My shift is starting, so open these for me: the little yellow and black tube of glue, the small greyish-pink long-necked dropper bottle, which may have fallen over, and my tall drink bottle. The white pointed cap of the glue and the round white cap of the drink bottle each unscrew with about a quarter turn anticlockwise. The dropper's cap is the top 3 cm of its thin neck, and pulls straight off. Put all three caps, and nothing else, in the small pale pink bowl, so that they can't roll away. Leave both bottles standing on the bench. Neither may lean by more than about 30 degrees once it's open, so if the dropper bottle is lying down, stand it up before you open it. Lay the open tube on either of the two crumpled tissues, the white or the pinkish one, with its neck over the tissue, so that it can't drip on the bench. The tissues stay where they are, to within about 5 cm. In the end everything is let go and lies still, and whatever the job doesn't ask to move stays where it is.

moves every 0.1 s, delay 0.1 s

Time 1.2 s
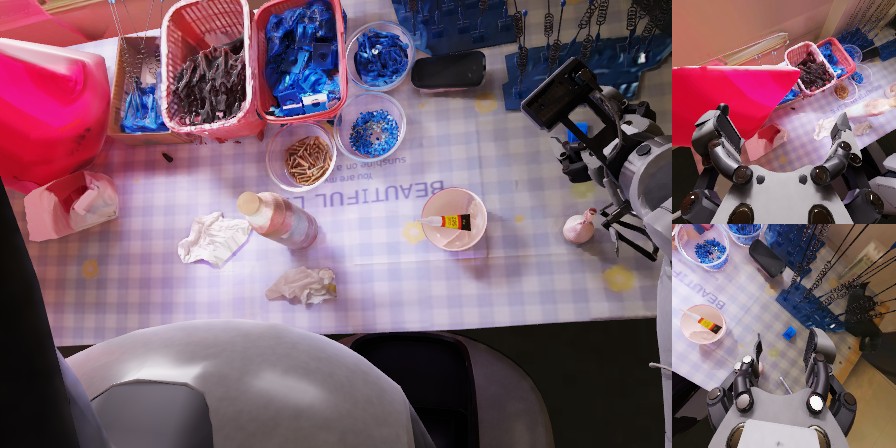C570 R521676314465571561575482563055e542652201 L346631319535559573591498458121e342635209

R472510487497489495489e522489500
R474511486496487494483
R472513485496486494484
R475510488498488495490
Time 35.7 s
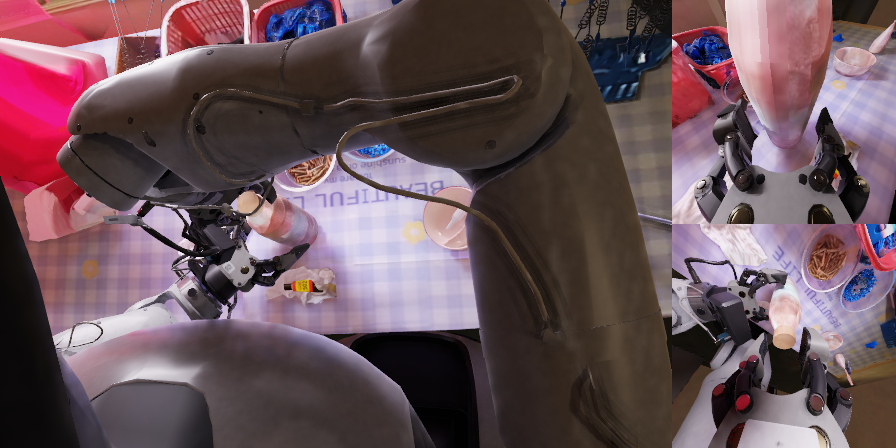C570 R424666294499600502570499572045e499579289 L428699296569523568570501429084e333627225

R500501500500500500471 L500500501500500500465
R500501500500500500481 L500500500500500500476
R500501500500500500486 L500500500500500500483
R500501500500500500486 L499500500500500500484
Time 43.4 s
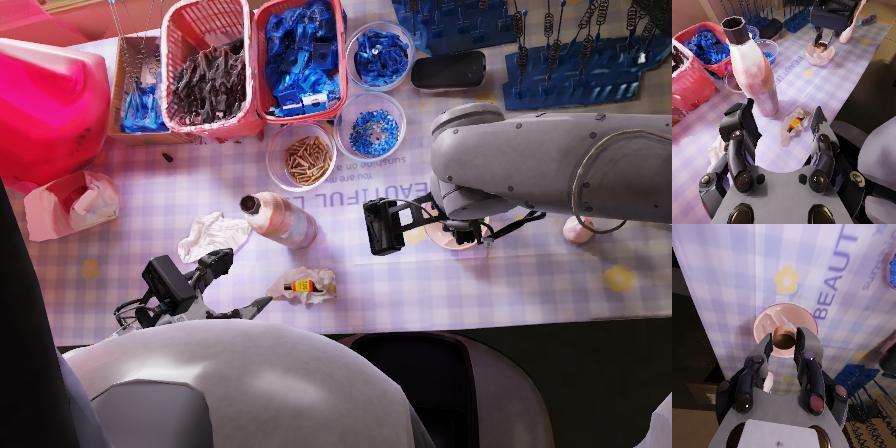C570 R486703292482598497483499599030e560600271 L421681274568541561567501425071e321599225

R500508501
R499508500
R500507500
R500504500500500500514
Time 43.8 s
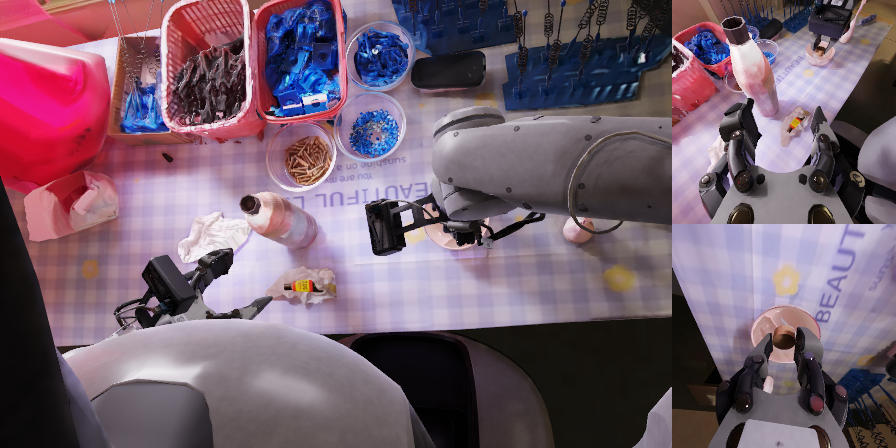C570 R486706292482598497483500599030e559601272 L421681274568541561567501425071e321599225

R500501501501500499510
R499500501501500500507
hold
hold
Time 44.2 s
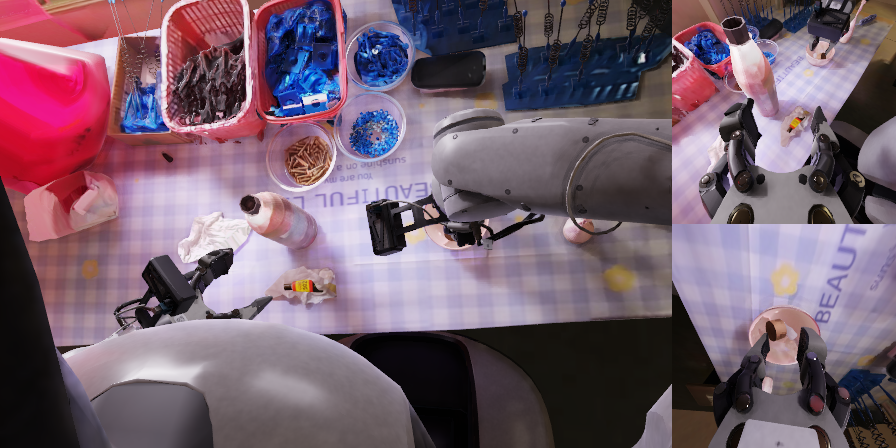C570 R486706293482598498484499599039e559601272 L421681274568541561567501425071e321599225

hold
hold
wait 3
R503490500500501503500 L514500496499502500495
R506480501500502507500 L528500492498505501495
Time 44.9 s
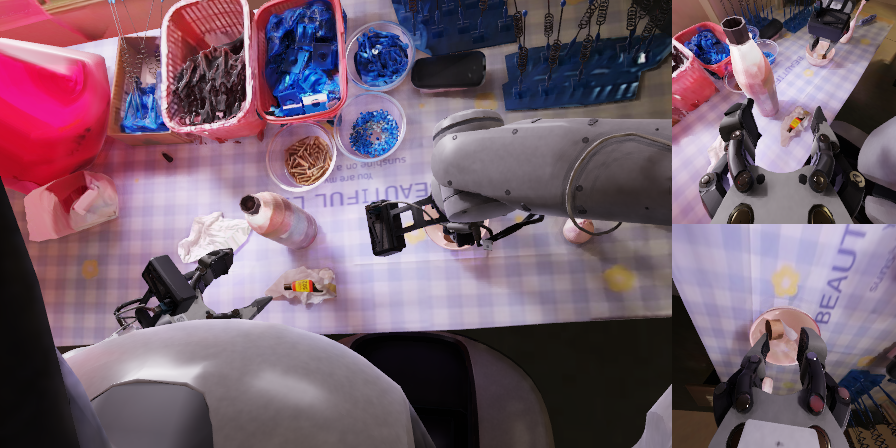C570 R486705292480598497483499599039e561601270 L422682273568542560566501425069e321601225

R513477510500503510500 L538498495498506499490
R517479517501503510500 L539498499498506499492
R520482520501503510500 L539499501498506500495
R515488515501502507500 L526498501499504499500
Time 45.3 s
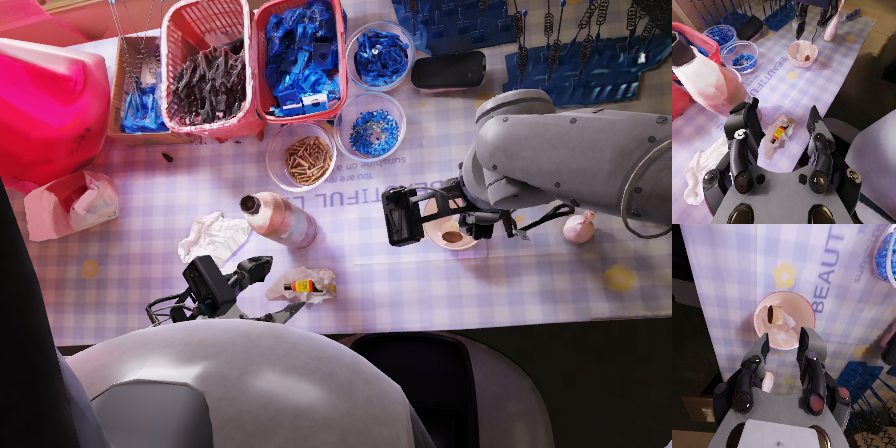C570 R490697295466594497485498599039e568598263 L437682271573545552558499419059e324610224

R518492517501503506500 L526497504499504499492
R520493519501502509500 L532500506498505501492
R526493525501503510500 L539497509499506500495
R520496518500503506500 L527497507499504500500e514525499
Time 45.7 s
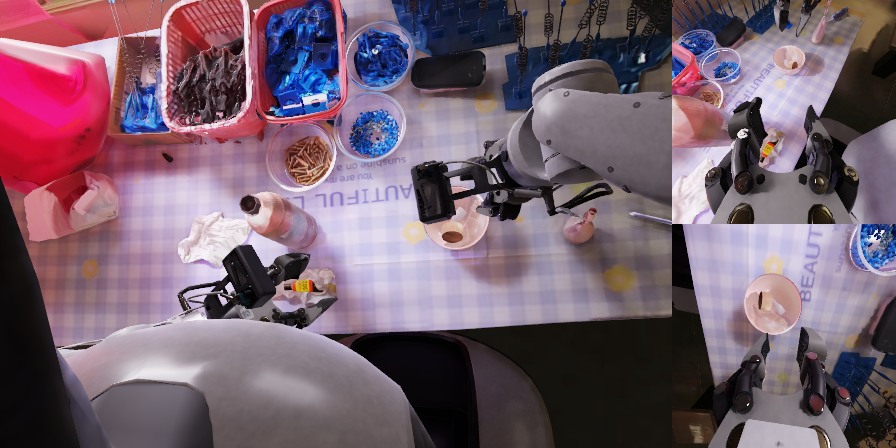C570 R497694301454589497487496599039e573597256 L449682272576547545553497415052e329620225

R520499515500503506500 L526497508499504500493e516524500
R521499514500502509500 L531497509499505501493
R529501518500504509500 L537495511499505501495
R520501513500503506500 L526495509500503500500
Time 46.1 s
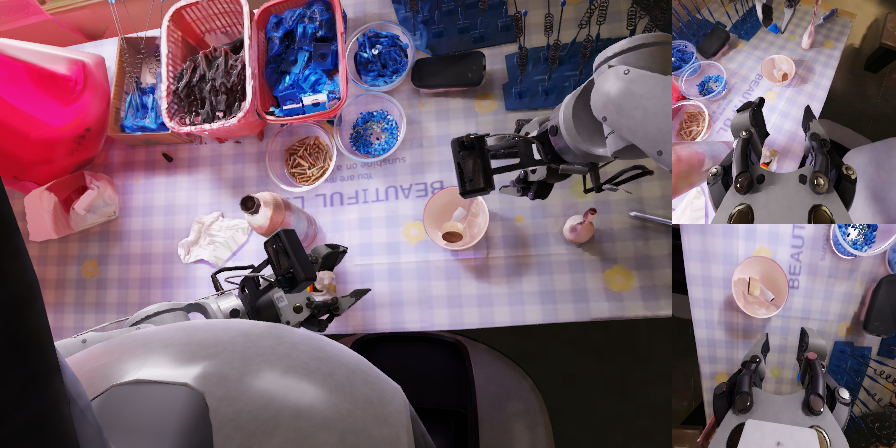C570 R504694306444583498490495599039e575597253 L461682274577550539547496412045e336630227

R521502510500503506508 L527495508500504500492
R522501508499503508508 L531498508499505502492
R531504510499504508506 L538493510499505501495
R521502507500503506500 L527495507500504501500
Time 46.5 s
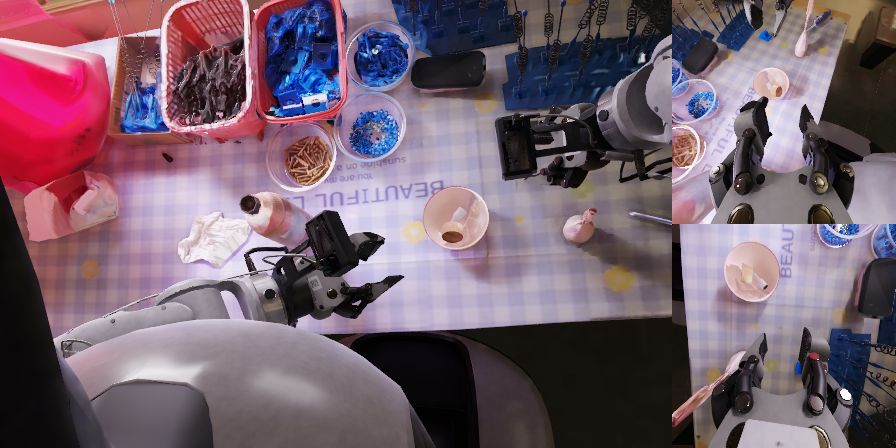C570 R512694309435576499493495600047e576599250 L472681277578553533541495409038e345639233

R522503503500503506509 L527495507500504501500
R524502501500503508509e501499498 L532498507500504502500
R532504501499505508506e501500499 L539494509500505501500e539520514
R523503501499503505500 L526496506500503501500e527513508
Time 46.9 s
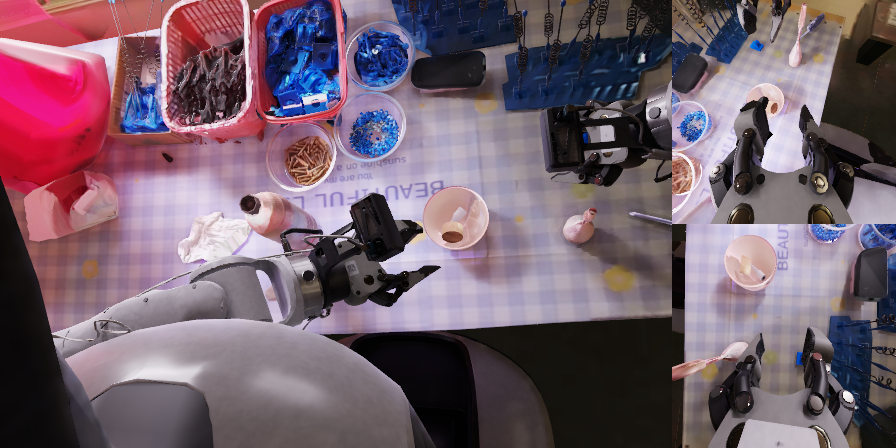C570 R521695309427568501498496600055e576600249 L484680279579555527535496406038e357646238

R521503497500503505508 L526496508501502501500
R522503491500504508508 L532499507501503503500
R529506487499505509505 L539496507501504502500
R522506491499503506500 L527496505501503501500
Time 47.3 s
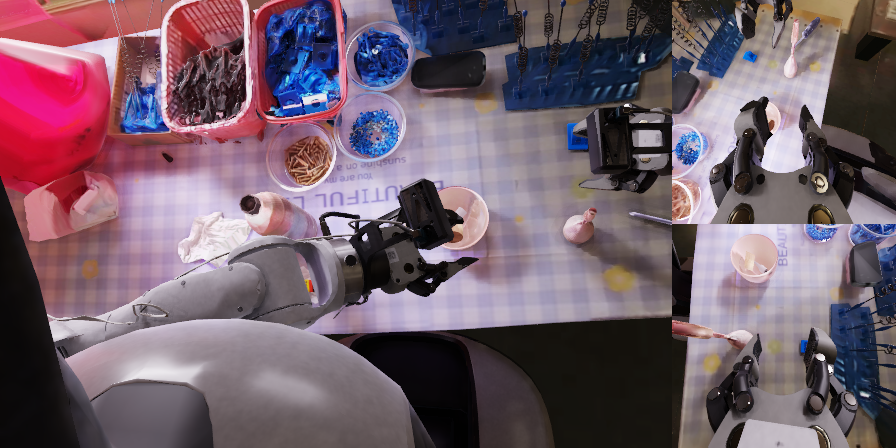C570 R529695307420559505503495600063e577601248 L496680281578557525532498405038e369650243

R518506486499503505500 L526497506501502501500
R516504481500503508500 L532498506501502502500
R520507476499503508500 L536495506502503502500
R517507482498502505500 L527496505501502502500
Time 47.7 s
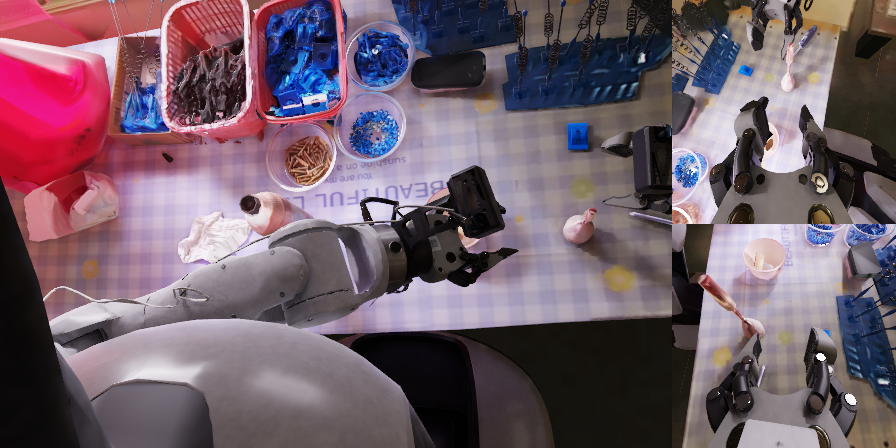C570 R535696300414550507506496600063e577603246 L507679283577559523529500404038e381652248

R510506483498501504500 L522497505e524501504
R506505483499501505500 L520497505500501501500e522501502
R505505482499501504500 L518496504
R505505485499501503500 L515496504501501501500
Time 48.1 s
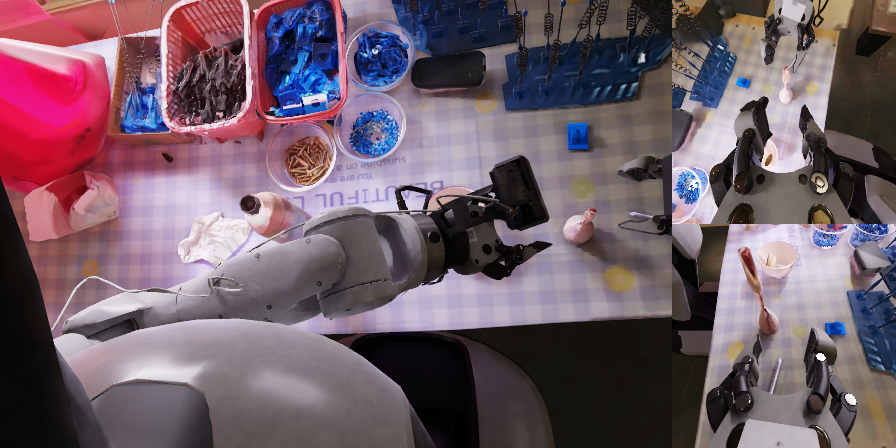C570 R537698293411545508508499600063e577606244 L515678284576561522528500404038e390652251

R504503489 L512497504
R503503491500501502500 L510497503
R503501493 L508498502
R503502494 L507498501
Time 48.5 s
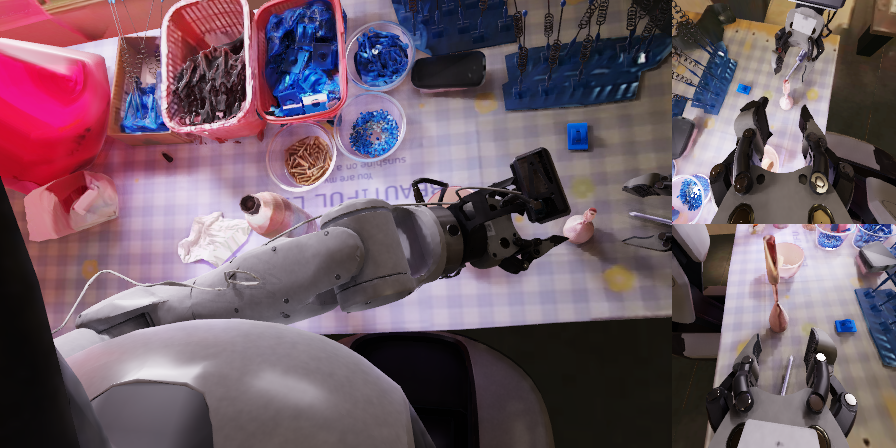C570 R538699289410542508509499600063e577607243 L519678286576561522527501404038e394651252

R503501495500500501500 L507499501
R502501495 L507499502500501501500
R502502495499500501500 L506498502
R501501496 L506497501
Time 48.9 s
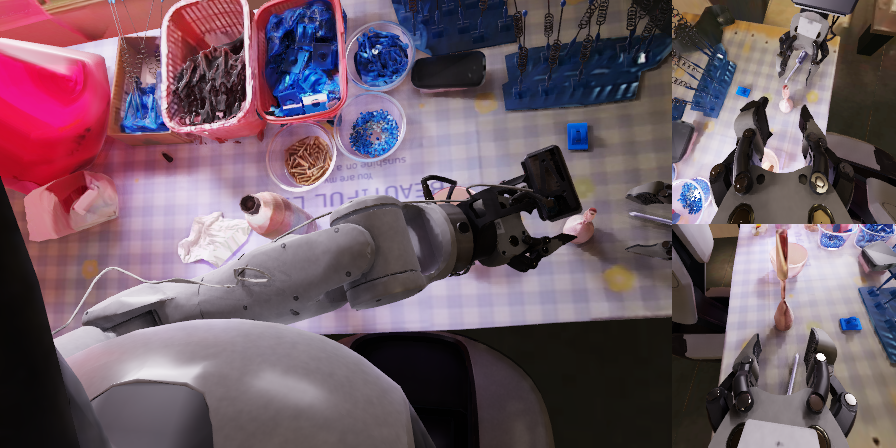C570 R539699287409540508509500600063e578607242 L521677286575562522527502404038e396651253

R501501498 L503498501
L502499501
hold
hold
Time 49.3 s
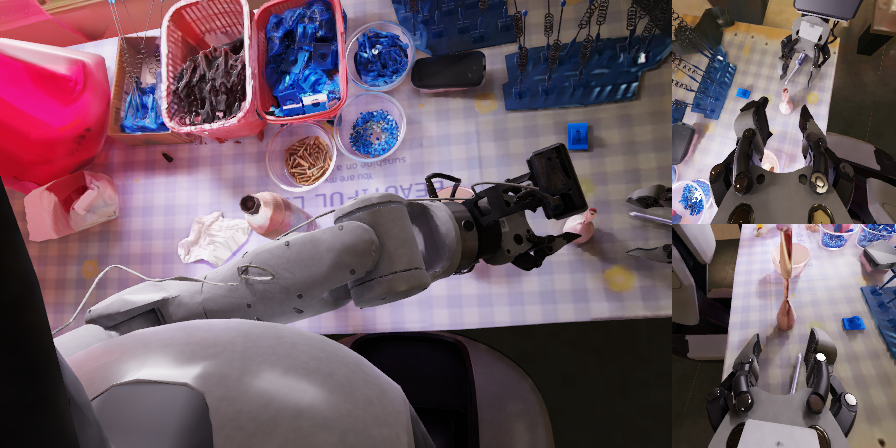C570 R539699286409540508509501600063e577607242 L521677286575562522527502404038e397650253

L501498500
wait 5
R489506502 L507505501
R480510503 L513509503
R475510502 L514511503
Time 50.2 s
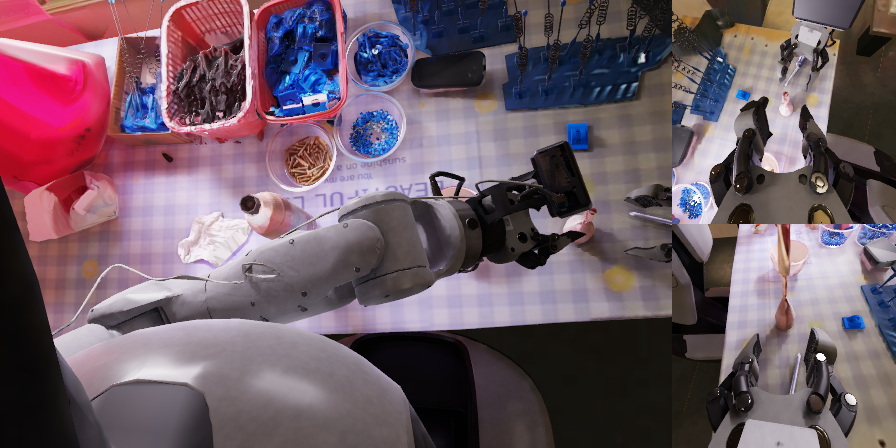C570 R536702287409541508509500600063e577608243 L524678287576562522527501404038e399650253

R484505501 L508507502
R487504501500500501491 L505506501500500500489
R488505501501500501491 L506505501501500500489
R486505500500500501494 L506506501501500500493
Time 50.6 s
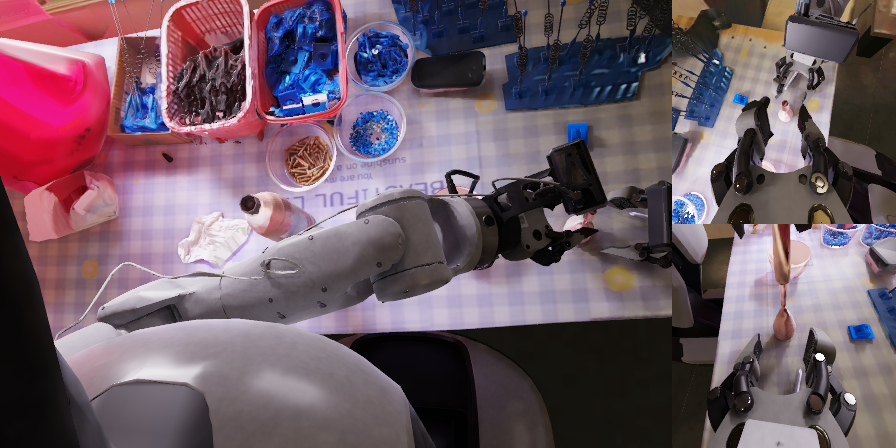C570 R531704288409540509509500600055e576609244 L527681288576561522527501404028e402650254

R488504500 L505505501
R490503501 L503505501
R492502501 L503503501
R493502501 L503503501
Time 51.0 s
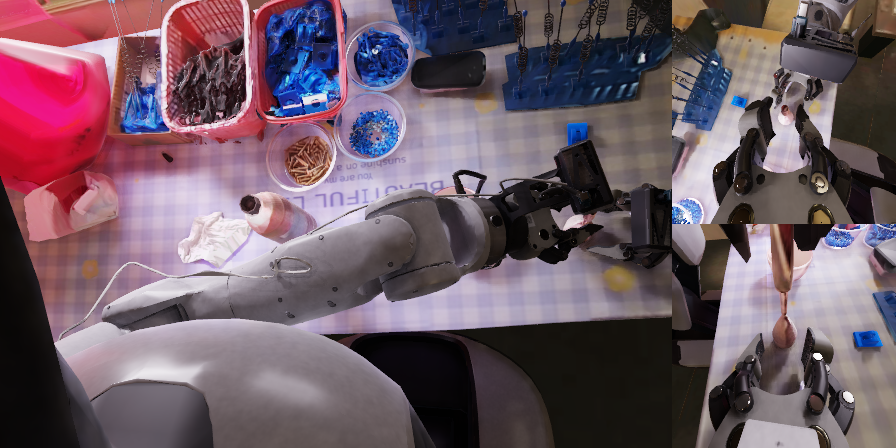C570 R528705288409540509509500600054e576610245 L529682288576561522527501404027e404649254

R493502501 L503503501
R492502500 L502503500
R492502500 L502502500
R495501500500500501464 L501502500500500501472
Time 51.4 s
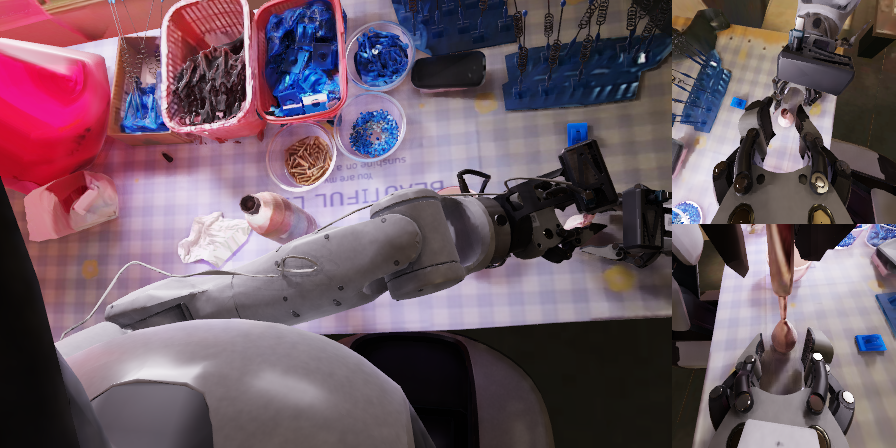C570 R526706288409540509509500600054e575611245 L530683288576561522527501404027e405649254

R497500500500500501464 L501501500500500501473
R498500501500500500476 L500501500500500500484
R499500501500500500485 L500501501500500500489
R499500500500500500485 L500501500500500500489
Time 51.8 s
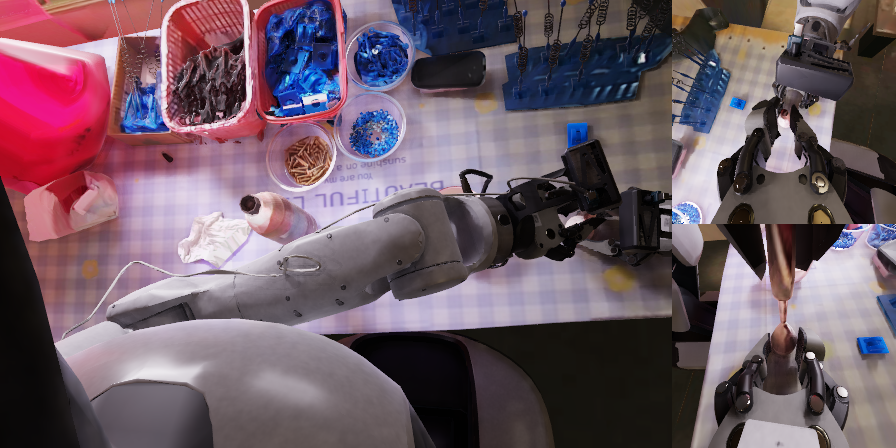C570 R525706288409540509509500600034e575611245 L530683288576562522526501404011e405649254

R498499500500500500485 L500501500500500500489
hold
hold
hold
hold
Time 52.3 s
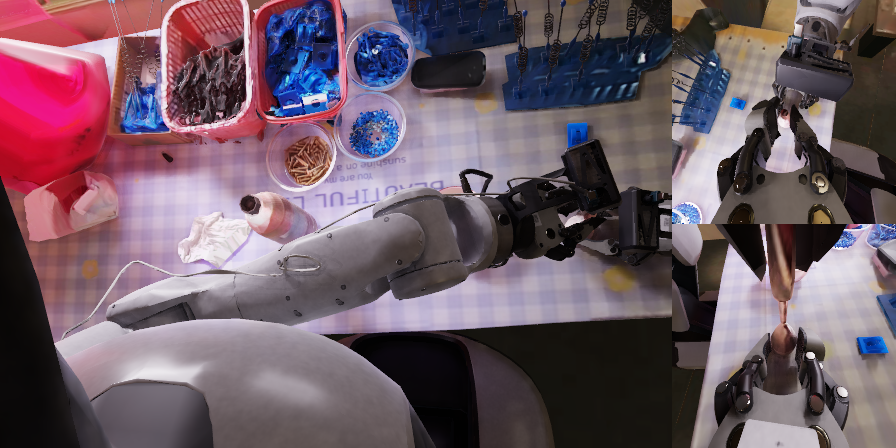C570 R525706288409540509509500600034e575611245 L530683288576561522527501404011e405649254

L499499500
L499497500
L500494500
L500491501
L501486501
R502501500 L502481501
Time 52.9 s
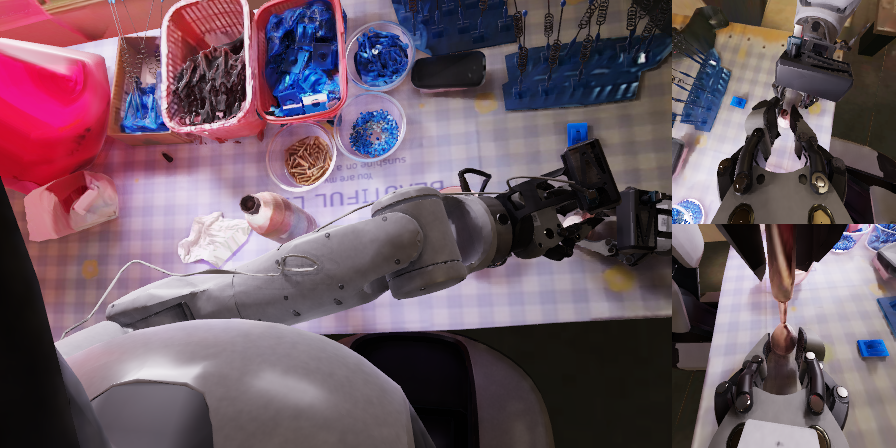C570 R524705288408539509509500600034e575611245 L529682288575563522527501404011e405649254

R503503500 L503477500
R504504499 L504472499
R505506498 L506475499501501497490
R502502498 L503491499
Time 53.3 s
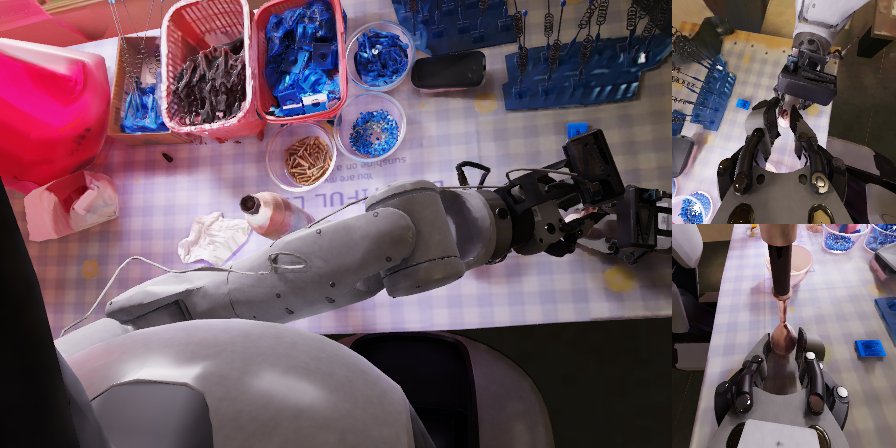C570 R524706288408539509509500600034e575611245 L530674288576562522526501404011e405648255

R502501499 L500500500
hold
hold
hold
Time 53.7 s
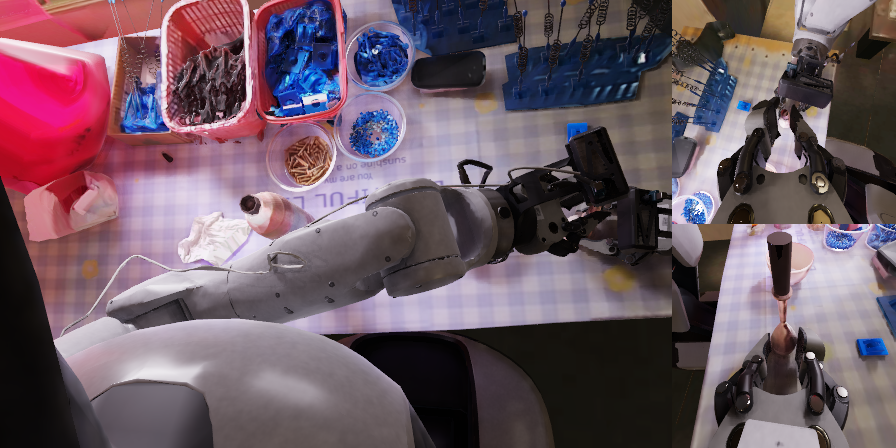C570 R525706288409540509509500600034e575611245 L530675288576562522526501404011e406648255

hold
R500500500500500500528 L494501501500500501490
R500500500500500500528 L489502502499499503490
R500500500500500500522 L485505504499498504490
R500500500500500500505 L485506504499498504490
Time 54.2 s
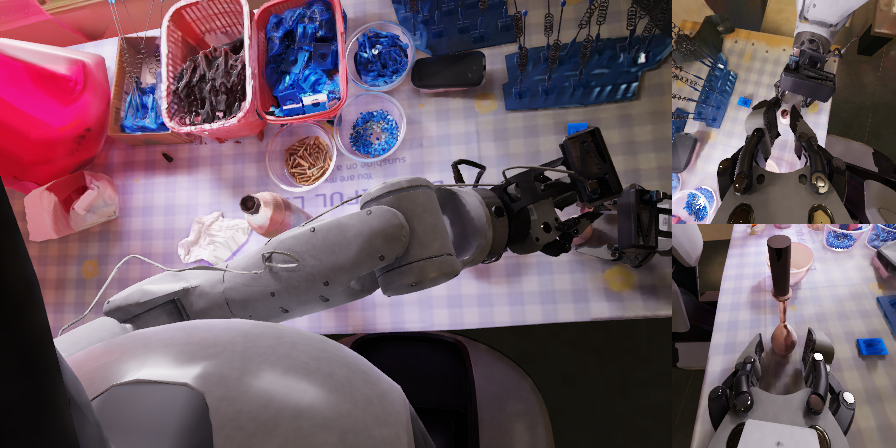C570 R525706288409540509509500600060e575611245 L527675289573565522527501404011e404648256

R505495500 L478514505498498506490
R510491500 L472521506497497508490
R511489502 L473521506497497508490
R511487502 L473520505497497508490
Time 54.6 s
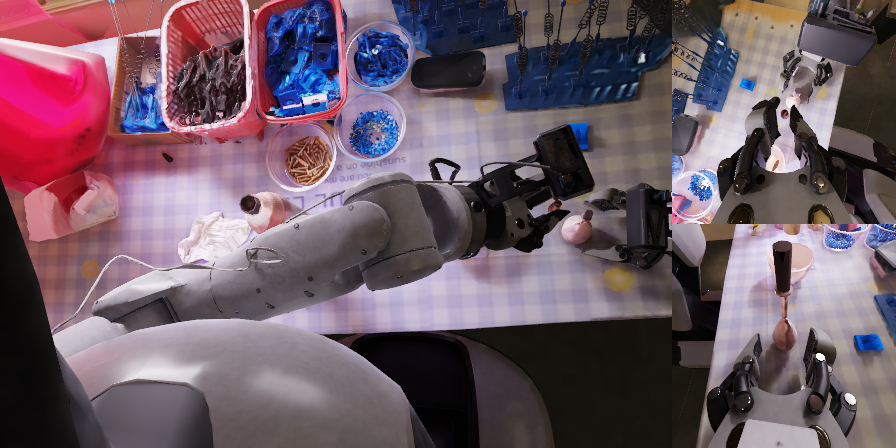C570 R528704288409540508509500600061e576609244 L517682291566572522530501405011e400649256

R512486501 L471520506497497509490
R512486501 L471520507497497509490
R512487500 L472519507497497508490
R512488499 L472519507497497508490
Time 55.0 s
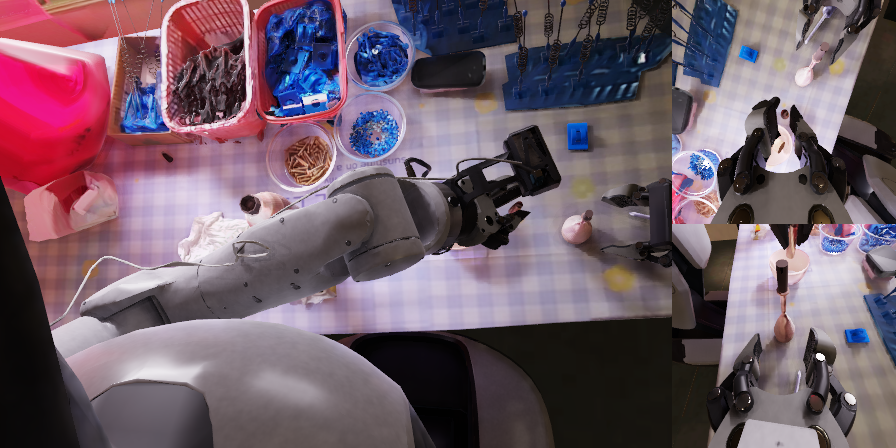C570 R533699287409540508509500600061e578606242 L506690293556581521534501406011e396649256

R511489499 L474517507497497507490
R507492500 L483511504498498505490
R506494501 L486509504499498504490
R505494501 L487509503499498504490
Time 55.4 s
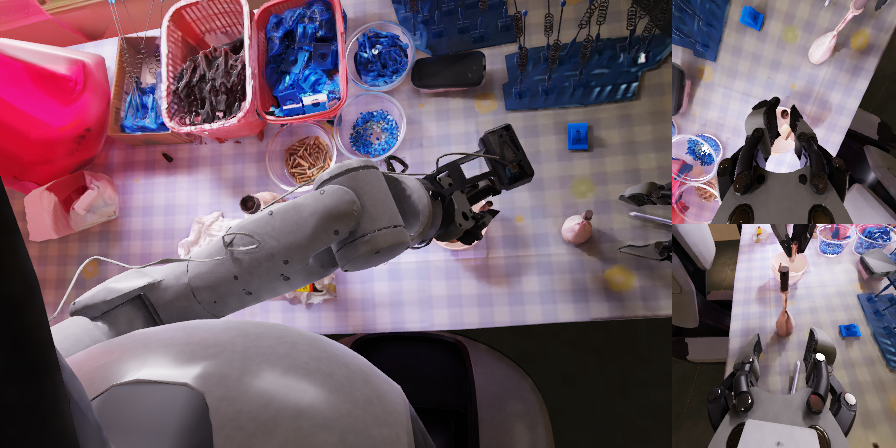C570 R536696287409540508509500600061e579605240 L498695294549585520536501407011e393649257

R506495501 L486510504499498504490
R506496501 L489508503499499503490
R505497501 L491507502
R504497501 L493506502500499502490
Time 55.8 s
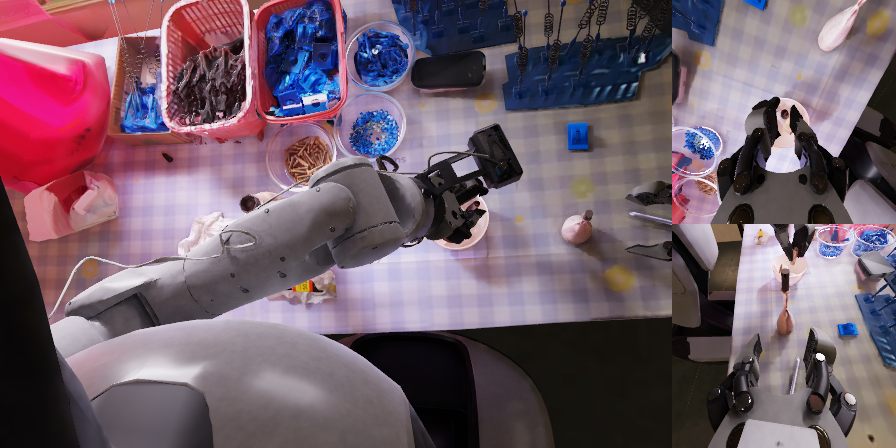C570 R538695286409540508509500600061e579604239 L494698295545587519538501407011e391649257

R503497501 L493505502
R503497501 L494504501499499502490
R503497501 L494505501e496497506
R503498501 L495504501499500502490e496496507
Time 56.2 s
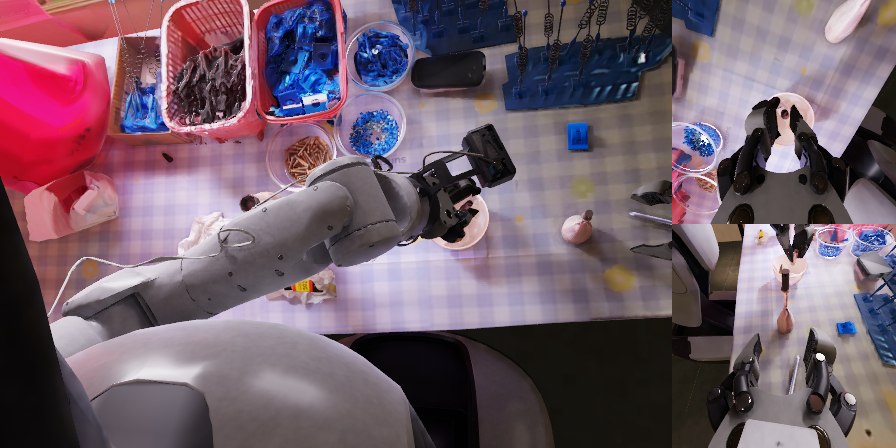C570 R539694286409540508509500600061e580604239 L492699296543588519539501408011e390649257

R503498501 L494504502
R501499501 L497502501
L498502500
hold
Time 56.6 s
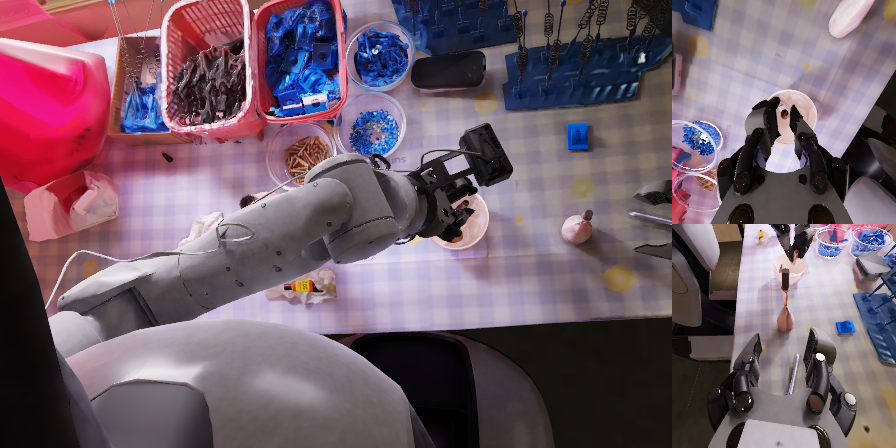C570 R540693287409540509509500600061e580603239 L491700296541589519539501408011e390648258

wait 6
L500505500
L500508500
L500509499
L500507499
L500506500
